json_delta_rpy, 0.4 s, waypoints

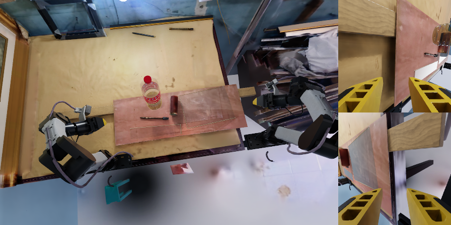R 182 -366 77, 23 66 -72, -6 -73 -68, 34. L 188 412 80, 21 -67 -71, 5 -72 69, 35. Camera -32 111 974, 25 -3 -97, -15 -99 0

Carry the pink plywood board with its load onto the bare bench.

{"right": {"position": {"x": 10.7, "y": 44.0, "z": -39.0}, "rotation": {"roll": 8.8, "pitch": -0.3, "yaw": 0.3}}, "left": {"position": {"x": 13.7, "y": -32.2, "z": -41.5}, "rotation": {"roll": -7.9, "pitch": -2.1, "yaw": 0.4}, "grip": 0.36}}
